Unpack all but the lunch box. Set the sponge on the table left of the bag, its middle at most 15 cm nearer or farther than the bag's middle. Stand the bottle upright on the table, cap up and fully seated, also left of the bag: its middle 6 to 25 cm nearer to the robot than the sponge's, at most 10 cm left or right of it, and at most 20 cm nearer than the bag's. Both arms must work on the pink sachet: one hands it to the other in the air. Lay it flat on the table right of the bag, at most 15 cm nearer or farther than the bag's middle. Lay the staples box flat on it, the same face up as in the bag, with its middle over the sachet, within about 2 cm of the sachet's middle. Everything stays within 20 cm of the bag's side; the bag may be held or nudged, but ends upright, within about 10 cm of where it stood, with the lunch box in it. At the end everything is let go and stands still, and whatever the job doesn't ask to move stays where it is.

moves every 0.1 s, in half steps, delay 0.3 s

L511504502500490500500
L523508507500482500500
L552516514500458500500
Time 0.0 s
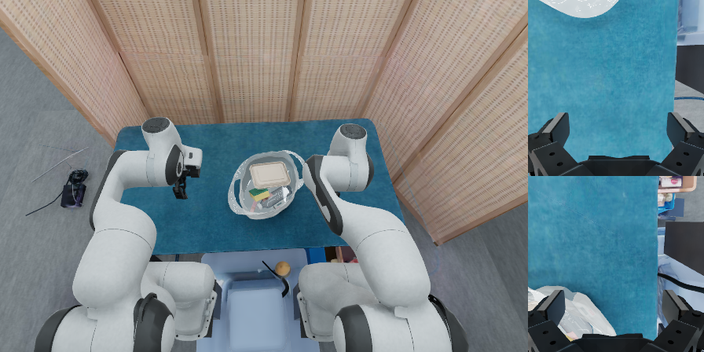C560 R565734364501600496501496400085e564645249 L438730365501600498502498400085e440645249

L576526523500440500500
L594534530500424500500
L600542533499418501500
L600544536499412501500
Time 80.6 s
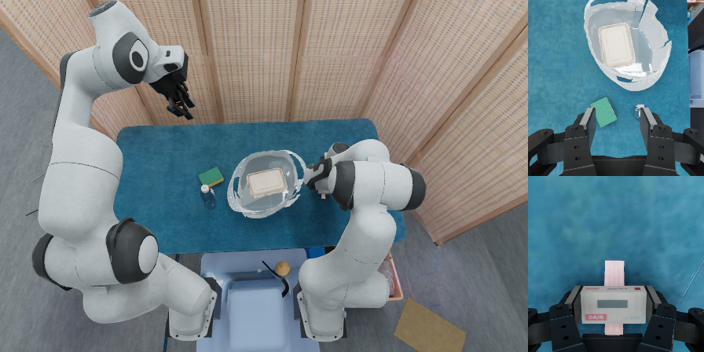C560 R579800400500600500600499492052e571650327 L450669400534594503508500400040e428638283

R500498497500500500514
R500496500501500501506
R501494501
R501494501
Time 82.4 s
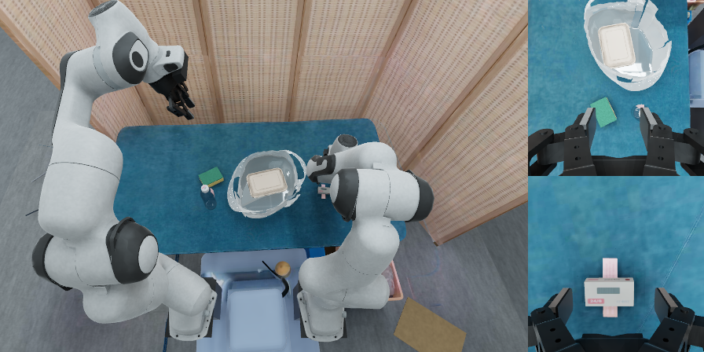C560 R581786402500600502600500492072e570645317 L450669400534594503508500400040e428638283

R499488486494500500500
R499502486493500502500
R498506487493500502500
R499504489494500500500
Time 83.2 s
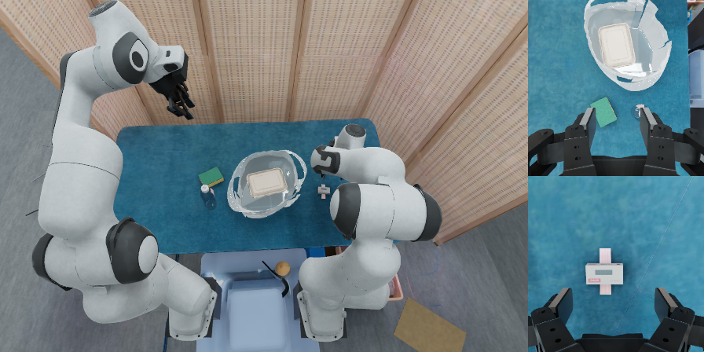C560 R582773401500600502600500492072e568640306 L450669400534594503508500400040e428638283

hold
hold
hold
hold
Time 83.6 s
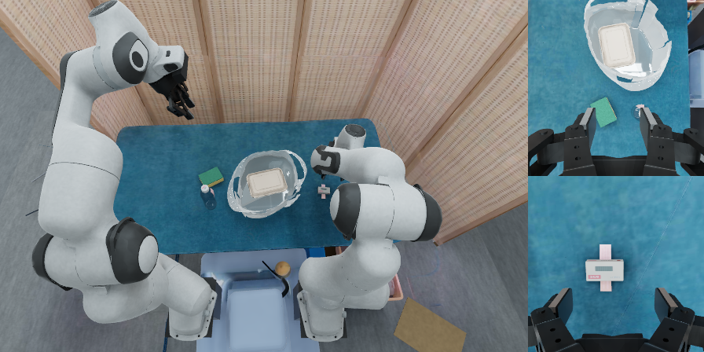C560 R582773400500600500600500492072e568640306 L450669400534594503508500400040e428638283

hold
hold
hold
hold
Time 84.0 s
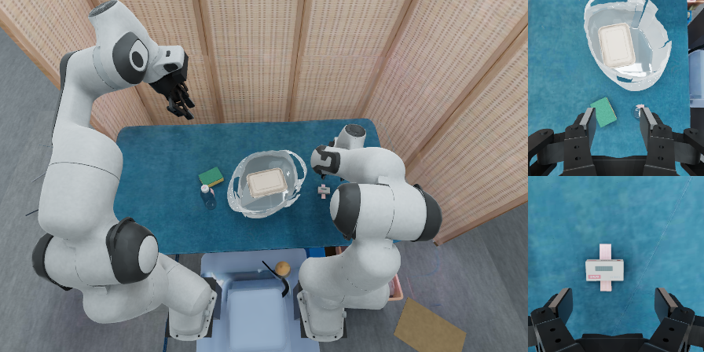C560 R582773400500600500600500492072e568640306 L450669400534594503508500400040e428638283

hold
hold
hold
hold
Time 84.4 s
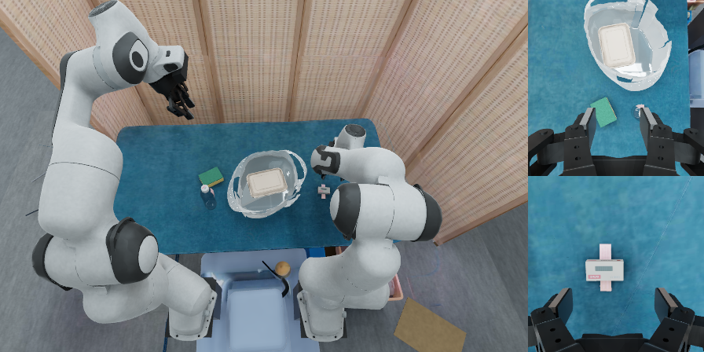C560 R582773400500600500600500492072e568640306 L450669400534594503508500400040e428638283

hold
hold
hold
hold
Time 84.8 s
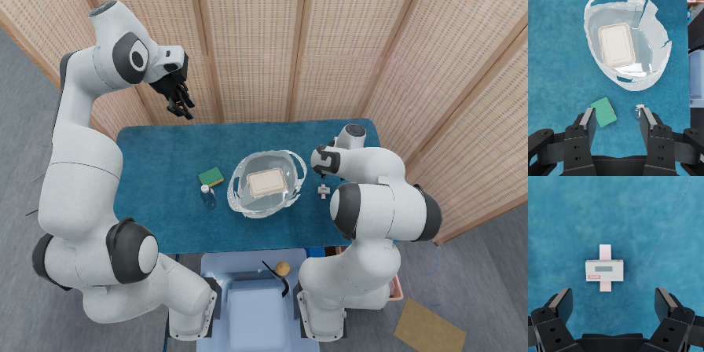C560 R582773400500600500600500492072e568640306 L450669400534594503508500400040e428638283

done
